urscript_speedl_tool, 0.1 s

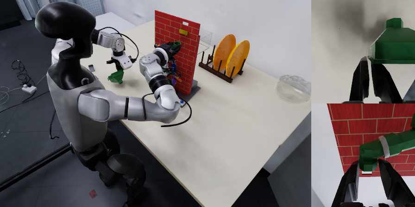R 81 403 708, 61 -1 79, -79 -4 61, 27. L -179 627 831, -2 100 2, -77 0 -63, 4. Camera 683, 0 72 70, 100 0 0

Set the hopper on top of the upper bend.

speedl(in_tool([0.000, 0.000, 0.000, 0.00, 0.00, 0.00]), a=5) # right
rq_move(255) # right
speedl(in_tool([0.000, 0.000, 0.000, 0.00, 0.00, 0.00]), a=5) # left
rq_move(255) # left
